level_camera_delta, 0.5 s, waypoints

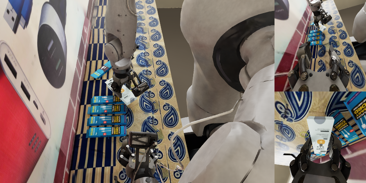R -66 745 640, 0 100 0, -73 0 -68, 58. L -5 599 313, -15 29 95, 97 22 9, 57. Camera 797, 0 76 65, 100 0 0

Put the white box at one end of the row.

R476500522500458500493 L500500500500499499501
